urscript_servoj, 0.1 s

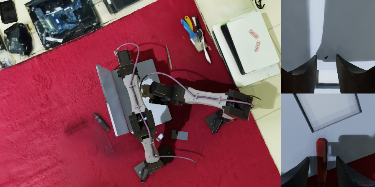R joints 40 95 58 -27 -5 -9, 262 16 48, 28 35 -89, 77 -64 -1, 41. L joints -18 129 108 -62 -1 -6, 408 86 41, 12 -3 -99, -20 -98 1, 29. Camera 188 153 1461, 10 -5 -99, -56 -83 -1
servoj([0.7047, 1.6506, 1.0201, -0.4750, -0.0809, -0.1486]) # right
rq_move(136) # right
servoj([-0.3150, 2.2465, 1.8763, -1.0789, -0.0106, -0.1103]) # left
rq_move(169) # left

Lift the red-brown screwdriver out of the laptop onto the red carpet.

servoj([0.7087, 1.6539, 1.0194, -0.5216, -0.0690, -0.1303]) # right
rq_move(150) # right
servoj([-0.3155, 2.2497, 1.8658, -1.0645, -0.0108, -0.1108]) # left
rq_move(255) # left
